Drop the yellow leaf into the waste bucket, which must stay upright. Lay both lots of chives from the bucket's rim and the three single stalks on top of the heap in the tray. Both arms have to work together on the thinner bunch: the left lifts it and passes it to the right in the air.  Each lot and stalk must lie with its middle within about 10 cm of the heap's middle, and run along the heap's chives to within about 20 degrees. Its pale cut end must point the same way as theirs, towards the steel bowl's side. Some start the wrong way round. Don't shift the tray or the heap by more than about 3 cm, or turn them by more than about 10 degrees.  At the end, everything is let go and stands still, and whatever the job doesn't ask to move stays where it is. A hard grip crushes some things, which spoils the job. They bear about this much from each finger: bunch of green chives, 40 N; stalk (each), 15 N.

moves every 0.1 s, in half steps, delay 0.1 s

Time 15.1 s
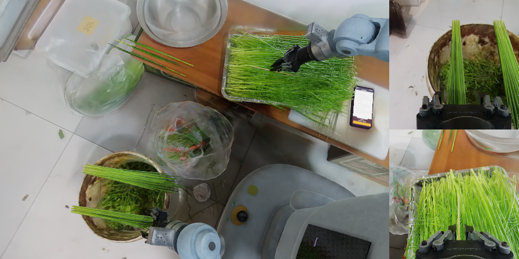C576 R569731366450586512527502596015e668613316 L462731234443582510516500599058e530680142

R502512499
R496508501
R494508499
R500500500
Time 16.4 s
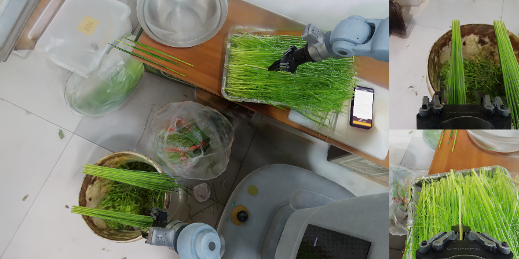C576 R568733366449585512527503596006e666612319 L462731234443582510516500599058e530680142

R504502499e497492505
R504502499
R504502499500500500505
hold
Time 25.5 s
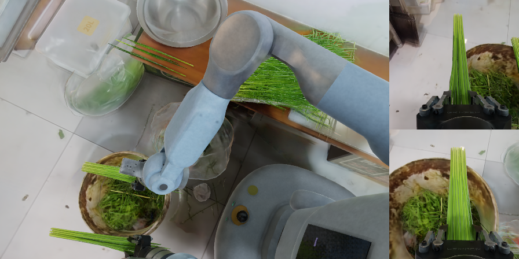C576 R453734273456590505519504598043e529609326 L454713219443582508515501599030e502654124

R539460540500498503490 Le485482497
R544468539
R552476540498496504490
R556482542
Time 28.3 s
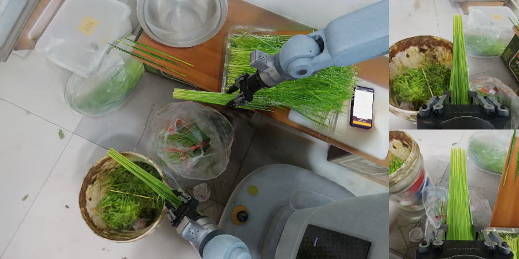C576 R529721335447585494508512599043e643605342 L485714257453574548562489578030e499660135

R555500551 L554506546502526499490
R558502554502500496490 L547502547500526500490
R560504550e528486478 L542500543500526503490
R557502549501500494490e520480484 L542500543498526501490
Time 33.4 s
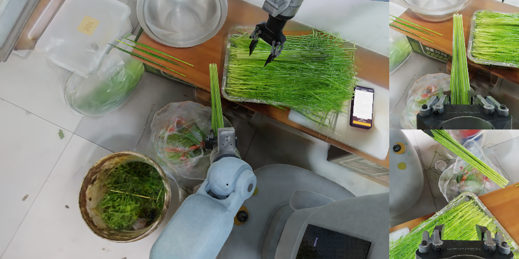C576 R547703356486595471421507561059e635600347 L518712304497582557600500505030e470630191

R437486463506462501500
R438488460505462503500
R439492459504462505500
R439494459505462506500
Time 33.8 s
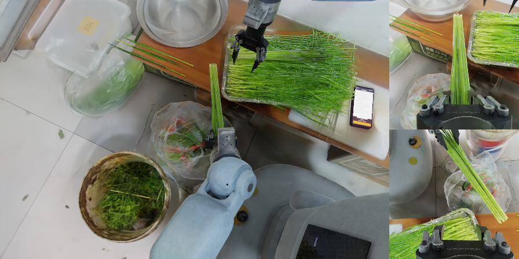C576 R536701349491595470409504541059e625600351 L518712304497582557600500505030e470630191

R441498458505464506500
R444500455505464506500
R466500473502478503500
R472502474502482503500e465486507
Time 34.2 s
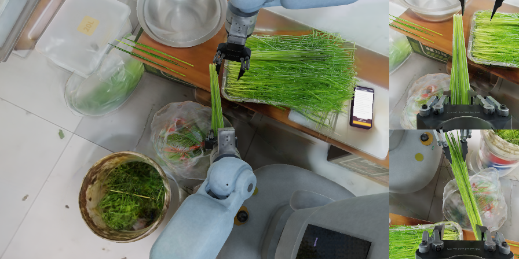C576 R525700342494596471402500519059e614600355 L518712304497582557600500505030e470630191

R470506472502478503500e461484508
R468504466502476503500
R485504481501488502500
R492506483500490500500
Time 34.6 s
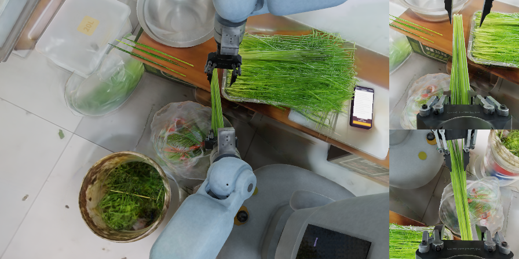C576 R520701337496596472400498506059e607598356 L518712304497582557600500505030e470630191

R492508481500490500500
R492508481500490500500
R496508482500492500500
R498508484503492500500
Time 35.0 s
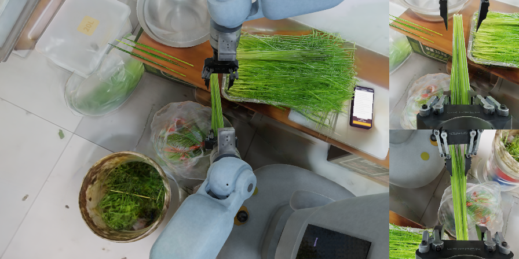C576 R519702334498596472400498500059e604598356 L518712304497582557600500505030e470630191

R496508485503492500500
R495508484500492500500
R496508485500494500500
R498504491e490490500
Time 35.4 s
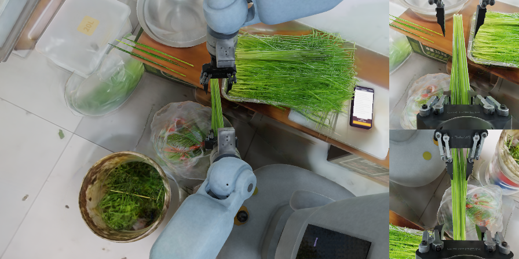C576 R518704331500596472400498494059e602598357 L518712304497582557600500505030e470630191

R500502497e494490499
hold
hold
hold
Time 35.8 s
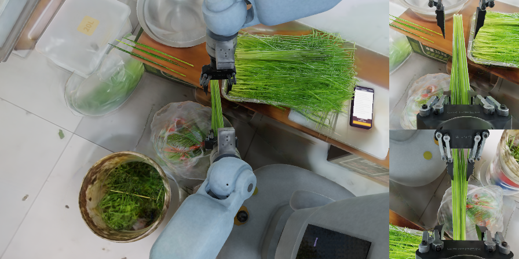C576 R518704330500596472400498494059e601597357 L518712304497582557600500505030e470629192

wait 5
R501518494
R501534489
R507542487 Le493472511
R507540489 Le493466513
R505536491499498498500
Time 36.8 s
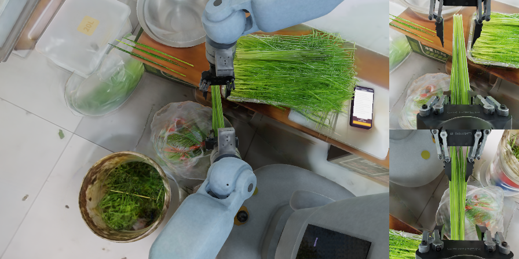C576 R518711328499596472400497494059e599598357 L518712305497582557600500505030e470627192

R505534493
R503520500500500497462
R502508503502500499462 Le495474509
R498502504500502500473 Le493470511
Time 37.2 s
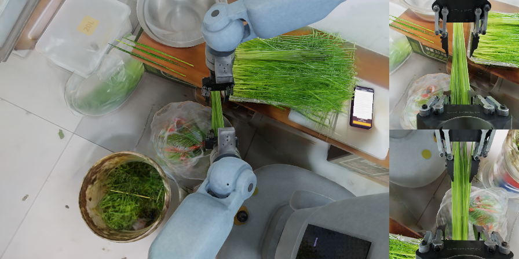C576 R518715327500596472400498493030e597599357 L519712304497582557600500505030e469625193

R500502503500502500491
R502502503500500500492
R502502503502500499492
L500500500500502500520
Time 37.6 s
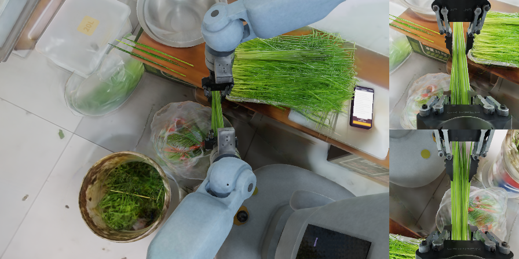C576 R518715327500596472400498493030e597599357 L518712304497582557600500505030e469623194

L500500500500502500520
L496480482500500500515
L495460465
R504506528500488500490 L488450459
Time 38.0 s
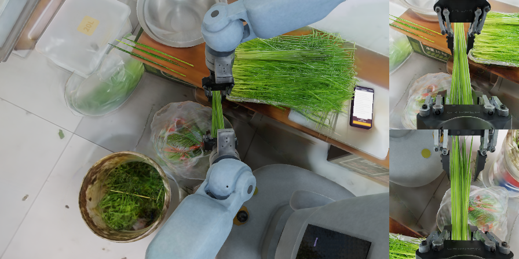C576 R518715327500596472400499493029e597599357 L517709301497582557600500505048e468620191

R508512555501476502490 L484454457e482446455
R523514561504470502490 L474462457e484442454
R536512548504466499490 L466468458
R549508536504464499490 L462476459
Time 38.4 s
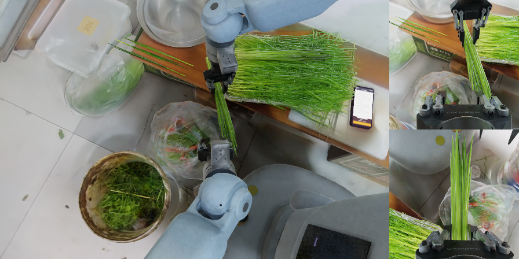C576 R524718338507597476405499468029e598599357 L511700292497582557600500505048e465610180

R550504531506464501490 L461482460
R555502521503462500490 L457486462e497450451
R554502513503462500490 L455490462e498446456
R555502515504462502490 L450490466
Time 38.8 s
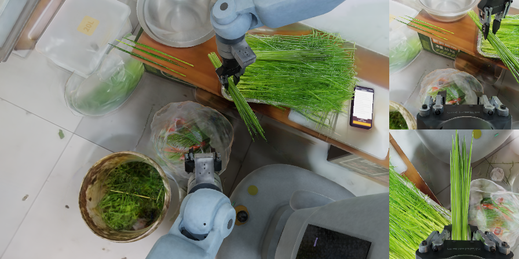C576 R534719344512597481416500446029e604599356 L503698286498582557600500504048e464604171

R557502514501462502490 L451492464
R558504515500462500490e536490494 L451492464
R559504517500462500490e509446495 L451494464e506460457
R561504518499462498490 L453494466e509456463
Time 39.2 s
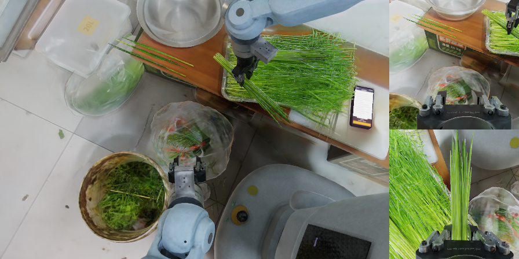C576 R545720347516598486434500425029e607593355 L494696279498582557600499504048e465597161

R567502526500458497490 L447492465
R586500541502456493490e425370480 L465496479
R594500541501458492490e445406479 L485500491
R580506533498462491490 Le500476510
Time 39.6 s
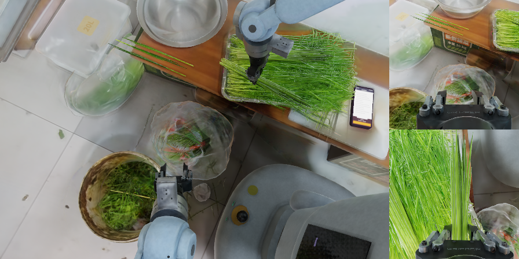C576 R558722353521597492459501409029e598576353 L487695275497582558600500505048e466592156

R567512523497464492490 Le501472514
R537508511498482494490e472480494
R530512509496484495490e455480492
R535516518499476496490
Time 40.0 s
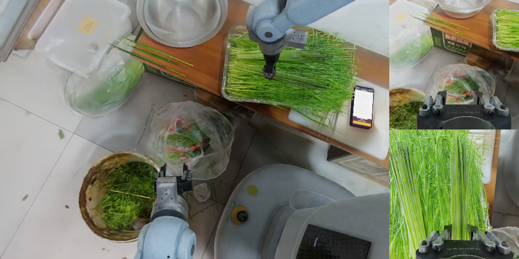C576 R568724357527596495480501402029e592571352 L487695275497582557600500504048e466589158

R544518516499480493490
R521510504498488497490e449484490 Le501476514
R512512506498490497490e430482486 Le501474514
R517512512499488496490
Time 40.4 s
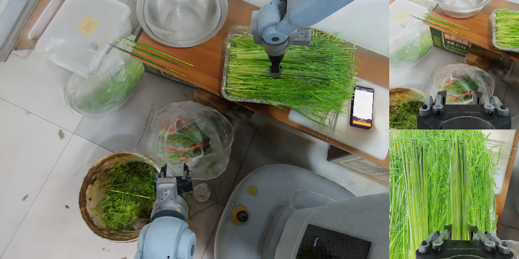C576 R572727358529596497489500401029e585570351 L487695275498582557600500504048e466588159

R519516508499490496490
R512514506499492498490e444498488
R507512505499492498490e432496482
R512508508501492494490
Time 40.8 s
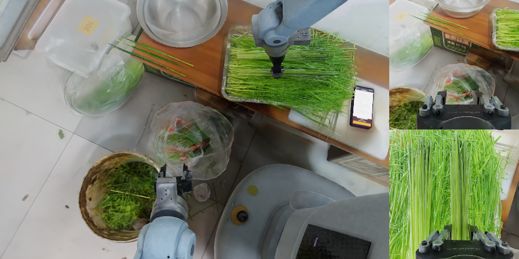C576 R574730360531595498496499400029e576570349 L487695274498582557600500504048e466587159

R514510504499494496490
R507510505499494498490 Le502486509
R501506502e471502492 Le502486509
Re474498490
